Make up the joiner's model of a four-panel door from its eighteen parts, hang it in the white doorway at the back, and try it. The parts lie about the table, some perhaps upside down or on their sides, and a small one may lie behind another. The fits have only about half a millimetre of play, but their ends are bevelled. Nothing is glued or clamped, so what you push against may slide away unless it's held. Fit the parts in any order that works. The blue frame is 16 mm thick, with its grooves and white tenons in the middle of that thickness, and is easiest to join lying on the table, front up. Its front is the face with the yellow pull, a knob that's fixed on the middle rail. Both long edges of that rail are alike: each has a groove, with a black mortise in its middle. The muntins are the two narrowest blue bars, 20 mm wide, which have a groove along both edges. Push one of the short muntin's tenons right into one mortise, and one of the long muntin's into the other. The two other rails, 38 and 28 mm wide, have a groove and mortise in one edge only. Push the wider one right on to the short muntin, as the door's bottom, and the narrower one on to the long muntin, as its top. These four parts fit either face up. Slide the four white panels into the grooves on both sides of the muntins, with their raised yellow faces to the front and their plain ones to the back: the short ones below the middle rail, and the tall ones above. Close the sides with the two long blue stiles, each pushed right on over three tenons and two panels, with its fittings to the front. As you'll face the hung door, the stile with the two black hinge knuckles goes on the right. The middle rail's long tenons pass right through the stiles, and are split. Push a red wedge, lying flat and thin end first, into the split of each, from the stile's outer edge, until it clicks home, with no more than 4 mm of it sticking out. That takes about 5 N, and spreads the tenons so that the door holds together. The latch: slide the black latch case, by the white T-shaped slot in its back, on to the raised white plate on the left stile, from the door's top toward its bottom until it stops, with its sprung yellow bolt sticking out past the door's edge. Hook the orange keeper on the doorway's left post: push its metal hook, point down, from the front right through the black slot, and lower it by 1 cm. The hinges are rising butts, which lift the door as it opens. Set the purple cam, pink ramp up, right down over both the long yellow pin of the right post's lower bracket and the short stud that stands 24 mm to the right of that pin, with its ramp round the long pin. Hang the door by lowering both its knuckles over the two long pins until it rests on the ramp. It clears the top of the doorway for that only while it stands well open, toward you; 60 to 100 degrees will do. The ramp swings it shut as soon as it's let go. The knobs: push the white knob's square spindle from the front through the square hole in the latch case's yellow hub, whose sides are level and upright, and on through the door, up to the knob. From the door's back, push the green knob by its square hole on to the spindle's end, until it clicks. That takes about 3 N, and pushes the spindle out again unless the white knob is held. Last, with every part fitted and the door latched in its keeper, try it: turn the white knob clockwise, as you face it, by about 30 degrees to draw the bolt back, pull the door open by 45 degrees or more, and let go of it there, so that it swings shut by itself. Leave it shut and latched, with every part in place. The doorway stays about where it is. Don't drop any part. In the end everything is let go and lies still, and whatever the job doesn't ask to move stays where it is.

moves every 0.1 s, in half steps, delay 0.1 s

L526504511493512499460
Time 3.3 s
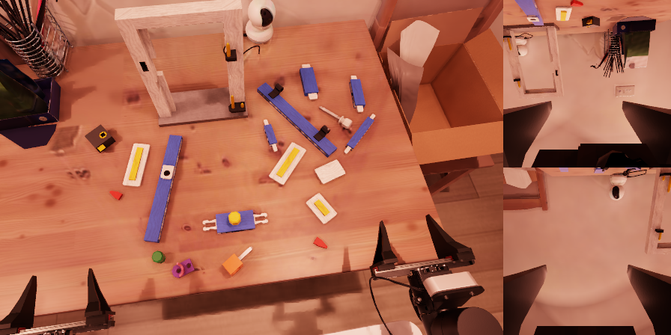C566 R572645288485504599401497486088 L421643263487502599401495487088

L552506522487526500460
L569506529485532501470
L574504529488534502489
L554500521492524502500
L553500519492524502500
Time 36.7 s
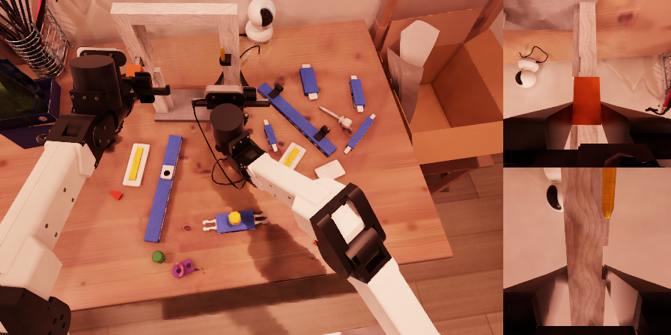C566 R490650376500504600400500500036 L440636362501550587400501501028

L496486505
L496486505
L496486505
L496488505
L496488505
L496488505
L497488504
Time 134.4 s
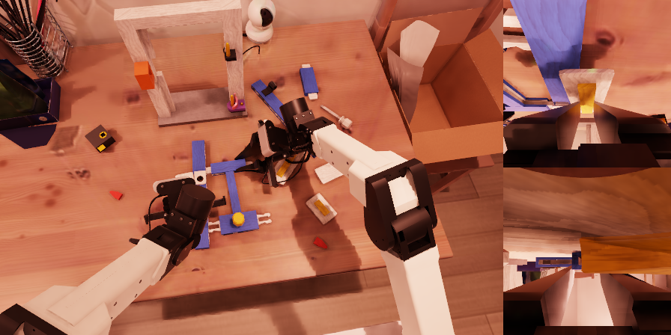C566 R491685333414550486516499401028 L462682312484571568402500478016

R505514504499504494490 L521524489490512494500
R505514504499504494490 L521524489490512494500
R505514504499504494490 L521524489490512494500
R505514504499504494490 L521518489490512494500
R505514504499504494490 L521510489490512494500
R505514504499504494490 L521510489492512493500
R505514504499502494490 L520512487493512495500
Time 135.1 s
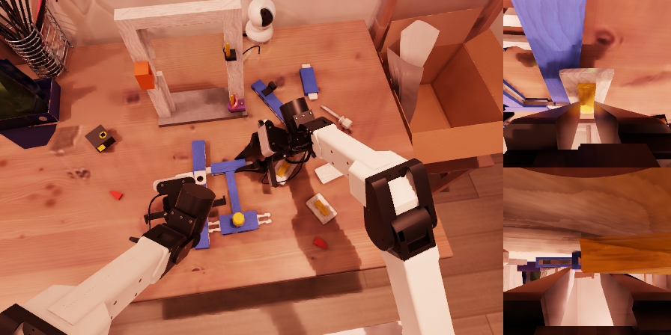C566 R491685333414550486516499401028 L462682312484572567402499478016

R505514504499502494490 L520516487493512495500
R504514503502504495490 L520516487491512496500
R504514503502504495490 L520516487491512496500
R505514504500504496490 L520516487491512496500
R505514504499504494490 L520516487491512496500
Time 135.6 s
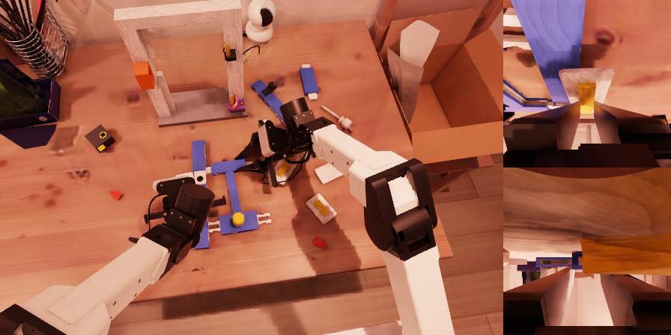C566 R491685333414550486516499401028 L462682312485572568402500478016

R505514504499504494490 L520516487491512496500
R504514503499504494490 L520512487491512496500
R505514504499504494490 L520508487491512496500
R505514504499504494490 L520510487491510496500
R505514504499504494490 L519510490493510495500
R505514504499504494490 L519510490495510496500
R505514504499502494490 L519510490495510496500
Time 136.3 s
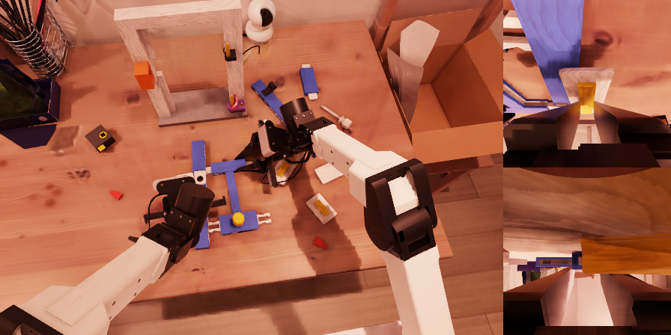C566 R491685333414550486516499401028 L462682312485573567402499479016

R504514503499502494490 L519510490494510497500
R504514503500504496490 L519510490494510497500
R504514503502504495490 L519510490494510497500
R505514504500504496490 L519510490494510497500
R505514504499502494490 L519510490494510497500
